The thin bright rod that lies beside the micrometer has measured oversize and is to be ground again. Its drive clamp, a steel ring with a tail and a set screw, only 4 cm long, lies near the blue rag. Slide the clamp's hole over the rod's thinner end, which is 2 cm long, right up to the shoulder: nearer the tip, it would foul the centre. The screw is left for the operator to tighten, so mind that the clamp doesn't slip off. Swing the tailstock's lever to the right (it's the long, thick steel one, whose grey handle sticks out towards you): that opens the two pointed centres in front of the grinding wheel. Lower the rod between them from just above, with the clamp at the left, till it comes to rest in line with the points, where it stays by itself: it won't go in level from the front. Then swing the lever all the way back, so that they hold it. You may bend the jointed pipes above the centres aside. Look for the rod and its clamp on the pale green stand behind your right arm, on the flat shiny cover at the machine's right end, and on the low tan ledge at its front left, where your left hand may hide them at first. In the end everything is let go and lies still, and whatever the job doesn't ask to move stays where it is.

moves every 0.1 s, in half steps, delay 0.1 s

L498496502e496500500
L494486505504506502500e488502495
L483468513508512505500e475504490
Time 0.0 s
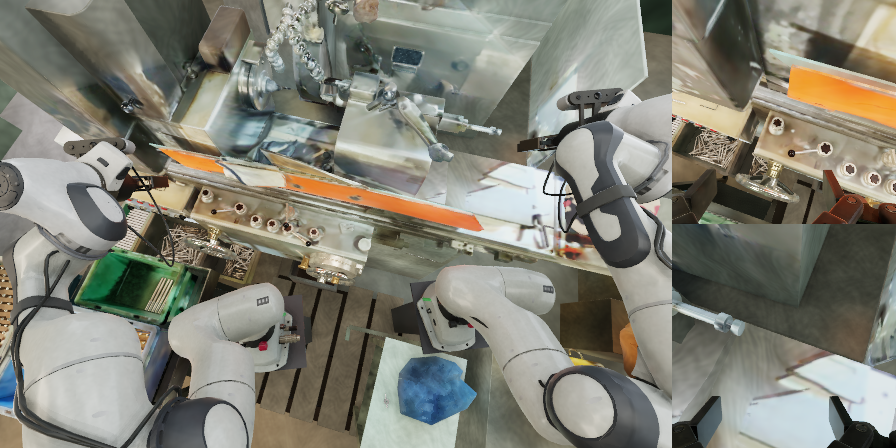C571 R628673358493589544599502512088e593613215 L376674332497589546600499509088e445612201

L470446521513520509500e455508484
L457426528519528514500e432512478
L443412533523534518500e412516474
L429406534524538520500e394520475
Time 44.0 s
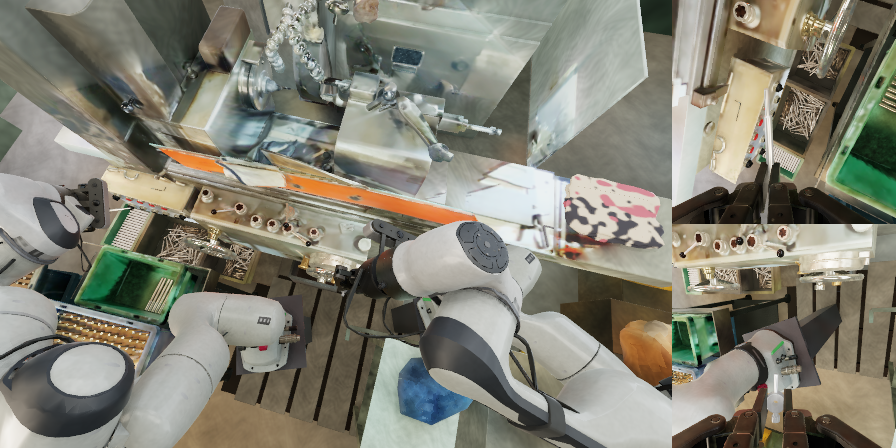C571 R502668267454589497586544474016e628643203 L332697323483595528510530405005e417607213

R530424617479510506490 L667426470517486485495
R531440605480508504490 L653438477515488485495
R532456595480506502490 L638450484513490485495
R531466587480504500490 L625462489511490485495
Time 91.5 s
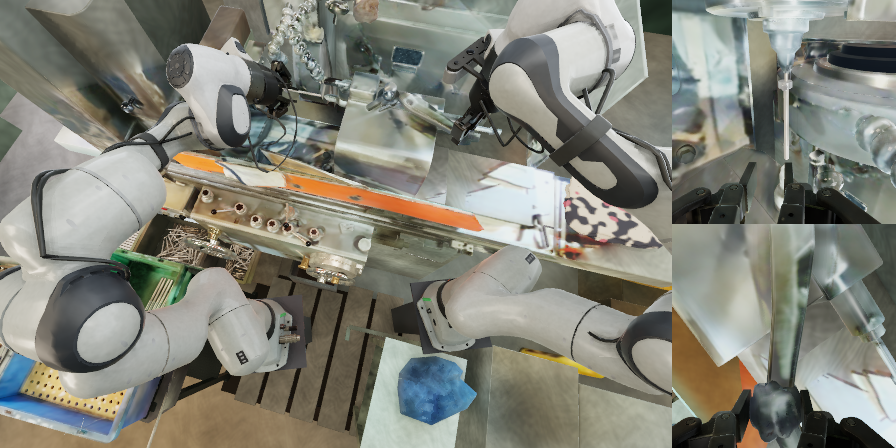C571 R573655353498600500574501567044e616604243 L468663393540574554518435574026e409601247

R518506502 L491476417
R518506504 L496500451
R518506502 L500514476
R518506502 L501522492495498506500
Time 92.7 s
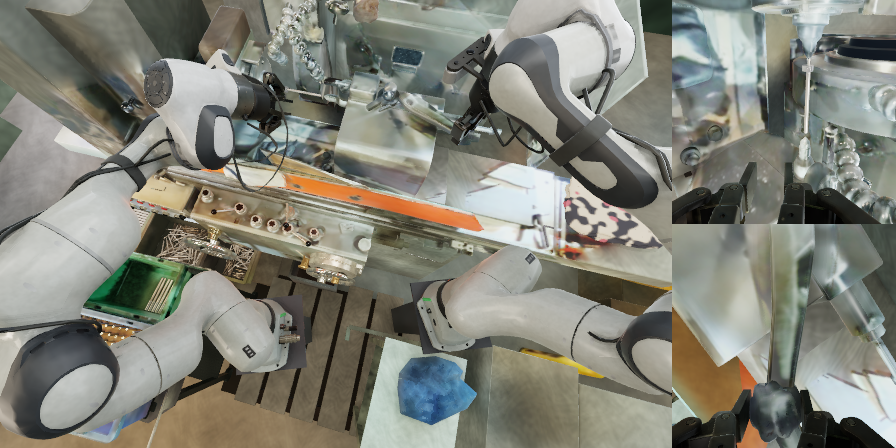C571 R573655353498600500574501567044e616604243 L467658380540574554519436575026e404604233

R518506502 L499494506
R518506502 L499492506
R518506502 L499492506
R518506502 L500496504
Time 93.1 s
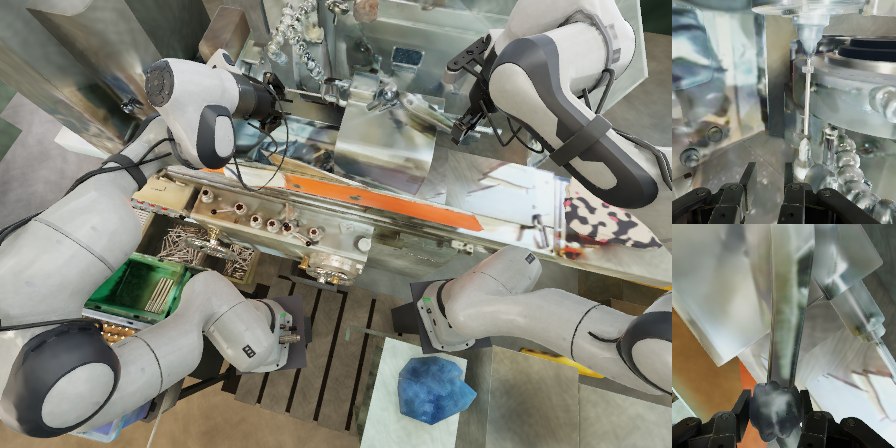C571 R573655353498600500574501567044e616604243 L466658380540574554519436574026e404604233

R518506502
R518506502
R518506502
R510506495498508496490
R503504488498512496490
R484504473498524496490
R466502457498536498490
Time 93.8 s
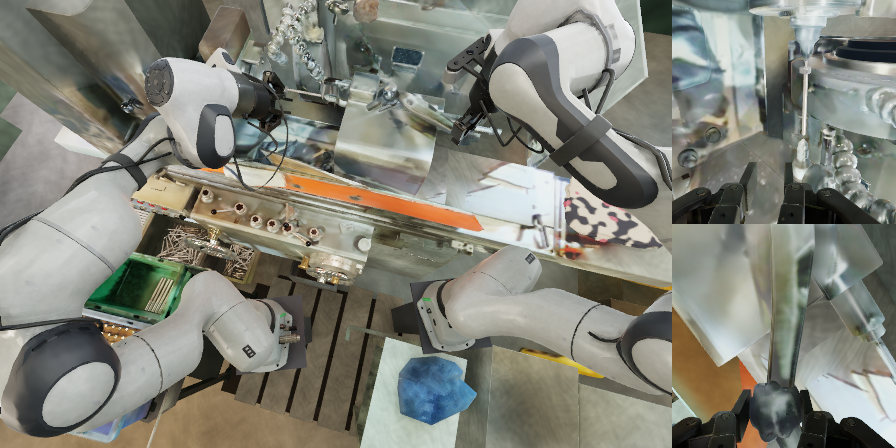C571 R573655353499600500575501567044e616604243 L466658381540574554518436574026e404604233

R448502447498544498490
R443502445500546500490
R452502454502538504490
R455502460503534506490
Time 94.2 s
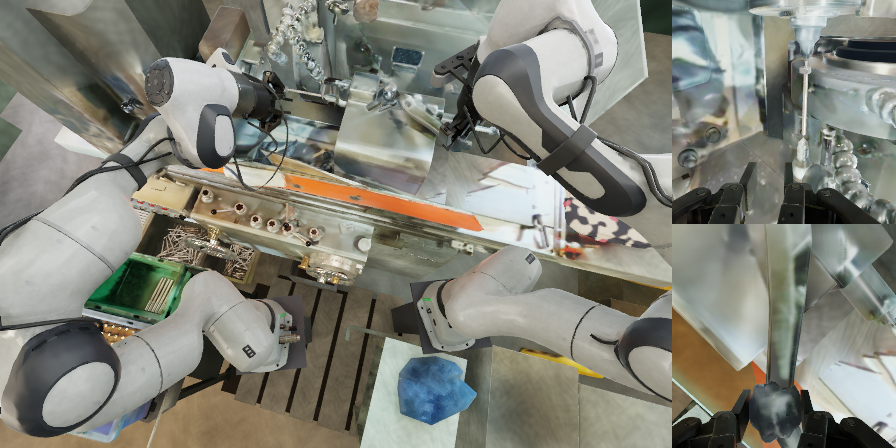C571 R567655348503600499584498555044e615604242 L466658381540574554518436574026e404604233

R459502464503530506490
R459500464503530508490
R465500469503526508490
R468500471503524508490
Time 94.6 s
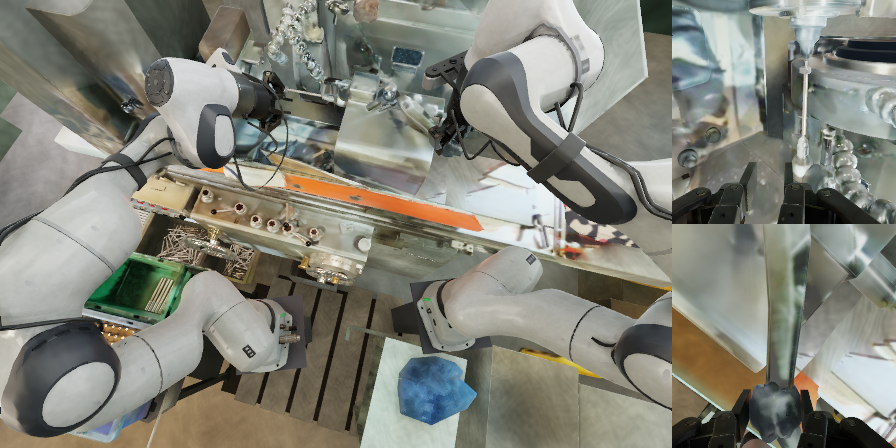C571 R562655345504600498589498545044e613603241 L466658381540574554518436574026e404604233

R470500473503522508490
R470500473503522508490
R470500475505522508490
R474500478505518508490
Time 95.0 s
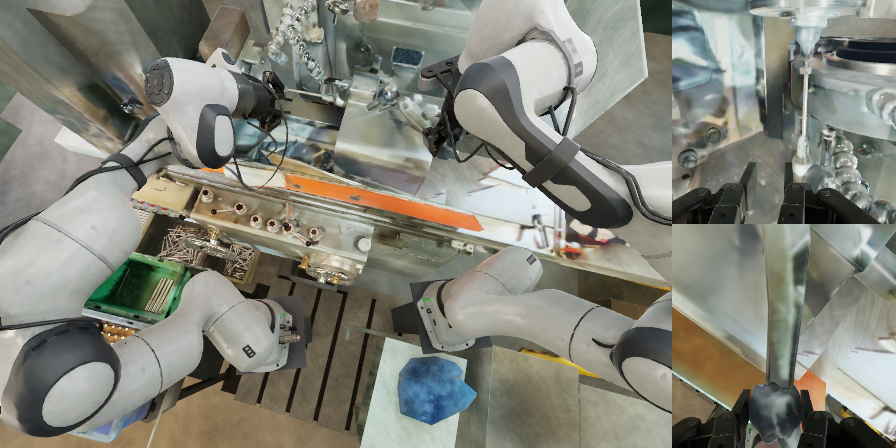C571 R560655344504600498591497541044e613603241 L466658381540574554518436574026e404604233

R476500478505518508490
R476500478505518508490
R478500480503516508490
R482500480503514508490
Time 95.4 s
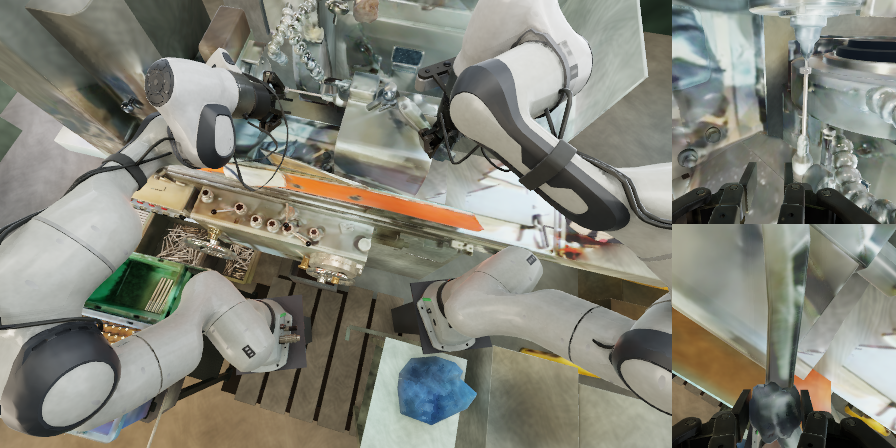C571 R558655343504600498593497537044e612603241 L466658381540574554518436574026e404604233

R485500483503512508490
R485500483503512508490
R485500483503512508490
R485500483503512508490
R487500485503510508490
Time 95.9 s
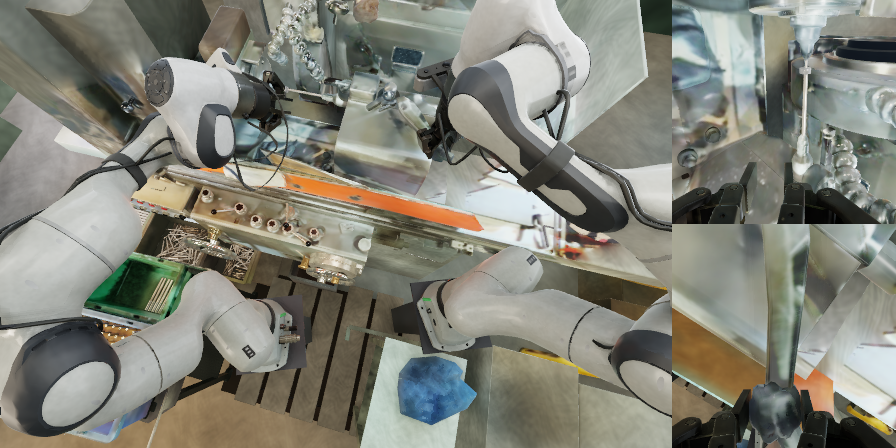C571 R557655342504600499594497535044e612604240 L466658381540574554518436574026e404604233

R489500485503508508490
R489500485501506508490
R489500485499506508490
R489500485497504506490
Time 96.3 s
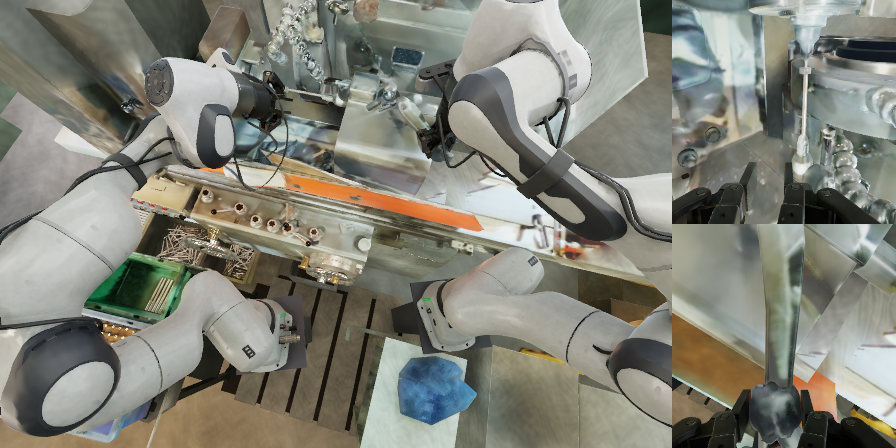C571 R557655342502600501594497533044e612604238 L466658381540574554518436574026e404604233

R489500483495502506490
R489500483495502506490
R489500483495502506490
R489500483495502506490
R489500483495502506490
R491500485495502506490
R493500485495502506490
R495500486495502506534
R497498488495502506534
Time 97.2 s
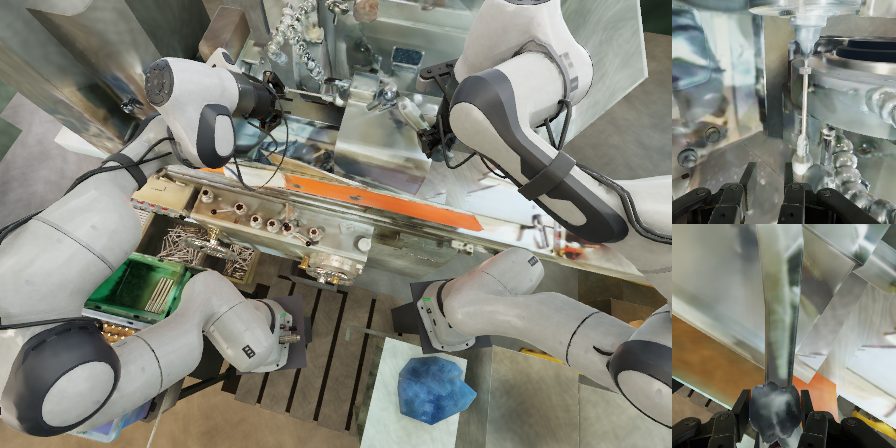C571 R557655342502600502595497532044e612604237 L466658381540574554518436574026e404604233

R497498488495502506534
R501494492498498504526
R502458500500494502514
R502422504500492502500
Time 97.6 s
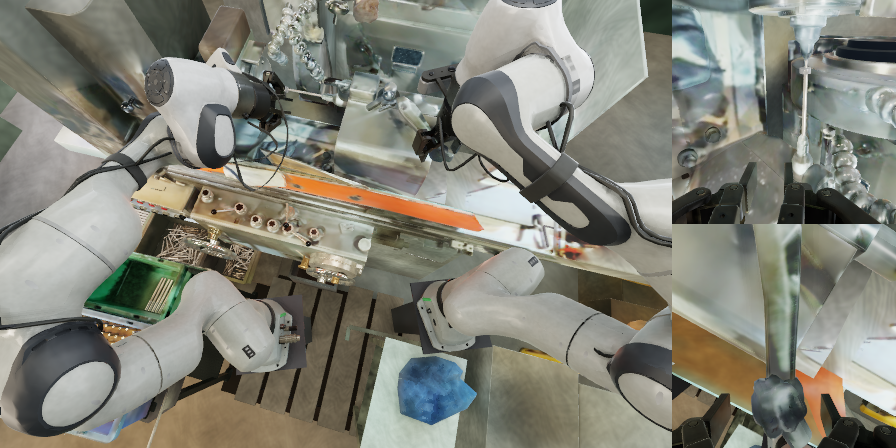C571 R557656340501600500596499528077e612605236 L466658381540574554518436574026e404604233

R499386508500492502500
R497358514500490502500
R494372518500490502500
R490398523500490500500
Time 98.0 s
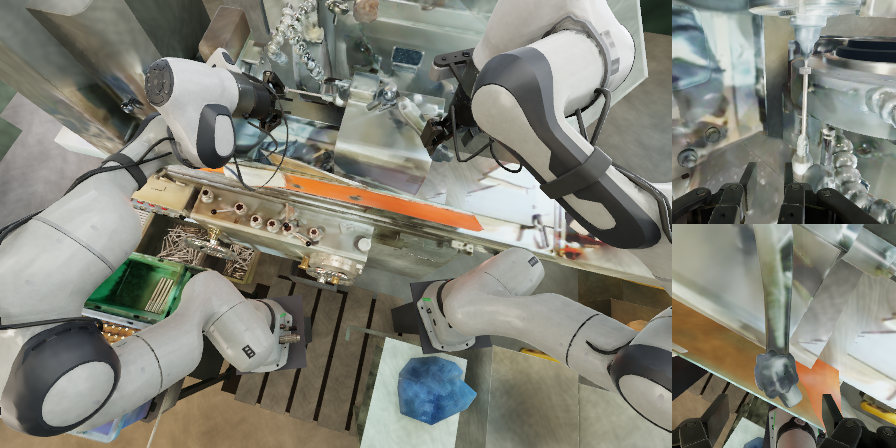C571 R559643338499600501596501527078e612605236 L466658381540574554518436574026e404604233

R487438529496488498500
R485466531496488496500
R483482531494488495500
R483486529494488495500
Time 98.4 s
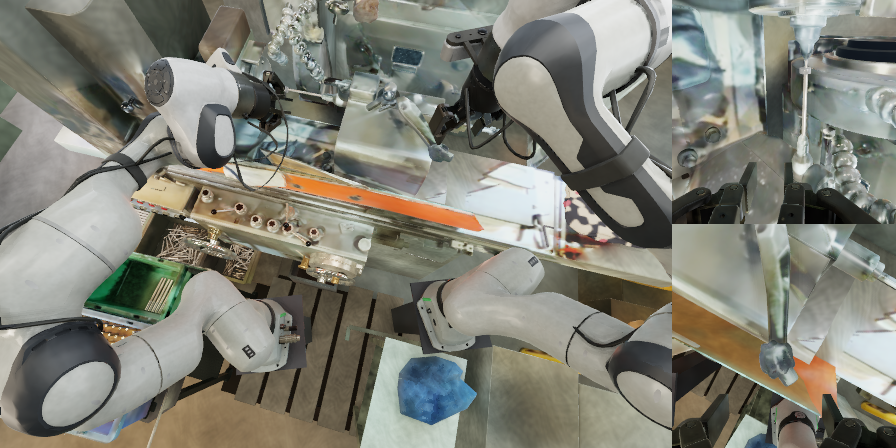C571 R559635338498600502596501527078e611604237 L466658381540574554518436574026e404604233

R486484527496488498500
R488482525496488498500
R488482523498488498500
R492484521498492500500
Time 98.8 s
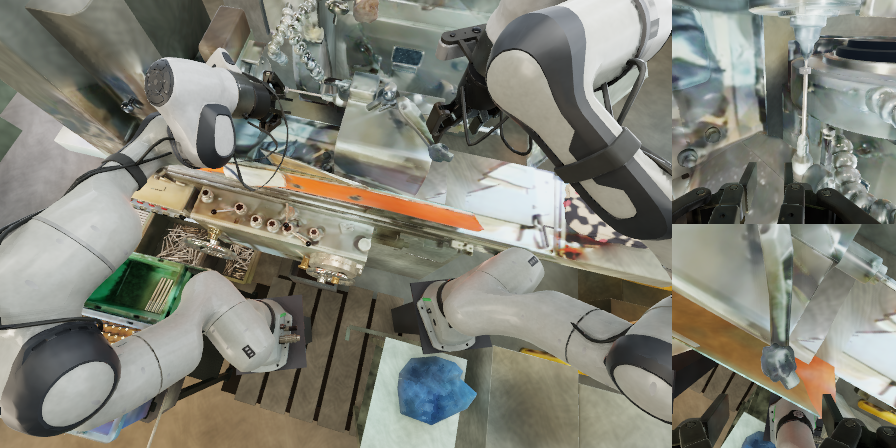C571 R558635339500600500596500529078e610603239 L466658381540574554518436574026e404604233

R497488516
R501490510
R504494502
R504498498
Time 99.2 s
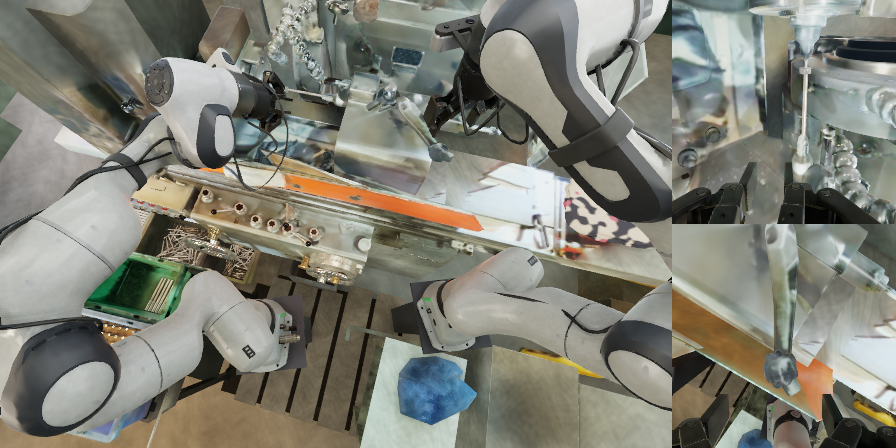C571 R557633342500600499595500532078e608601243 L466658381540574554518436574026e404604233

R503500494
R503502494
R503502494
R503502494
R503502494
R503502494
R503502494
R503504494
R500504496
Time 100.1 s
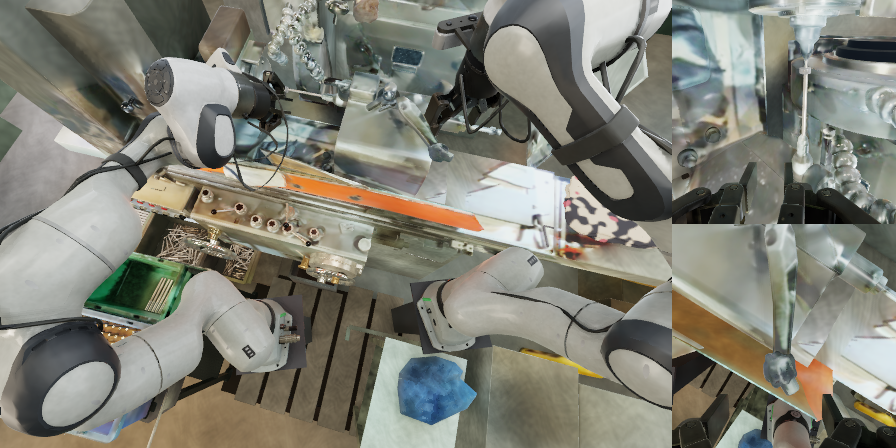C571 R557632342500600499595501532078e608602243 L466658381540574554518436574026e404604233

R500506496
R500506498
R498506500
hold
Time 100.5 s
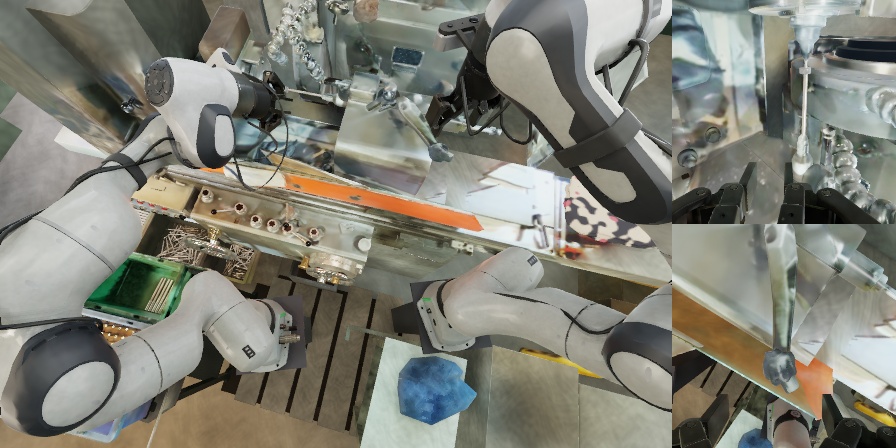C571 R558633341500600499595501532078e609602242 L466658381540574554518436574026e404604233

hold
R498500504
R498498504
R498498504
R498498504
R498498504
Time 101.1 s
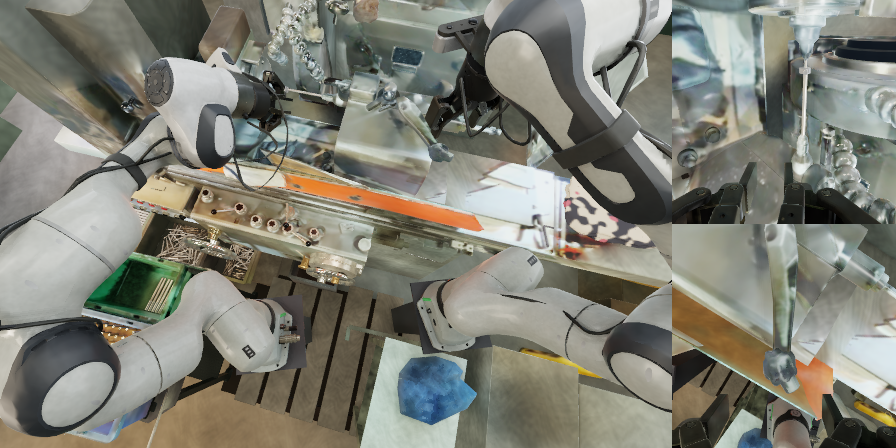C571 R558633341500600499595501532078e609602242 L466658381540574554518435574026e404604233

hold
hold
hold
hold
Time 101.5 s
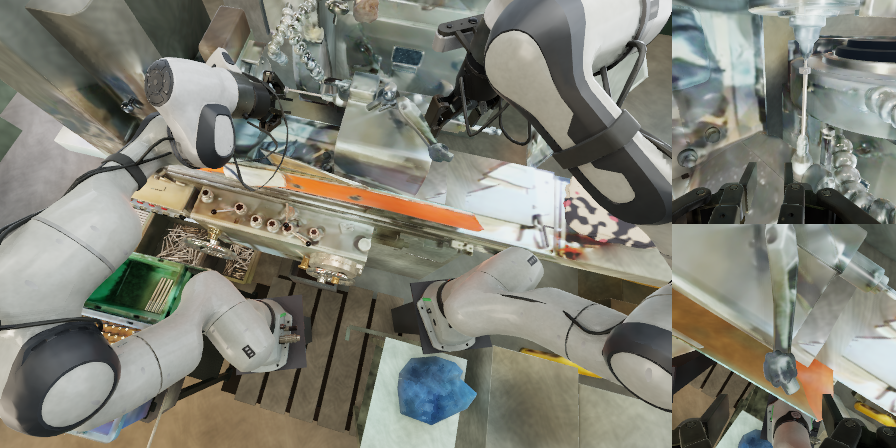C571 R557633341499600500595501532078e609602242 L466658381540574554518435574026e404604233

hold
hold
hold
hold
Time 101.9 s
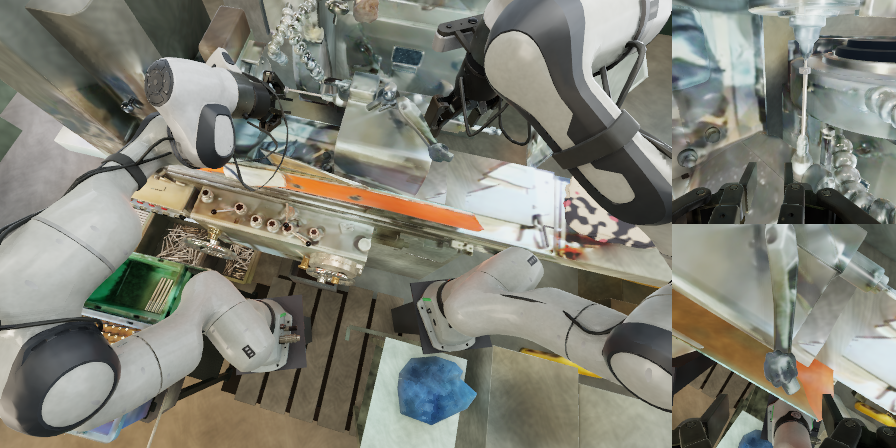C571 R557633341499600500595501532078e609602242 L466658381540574554518435574026e404604233

done
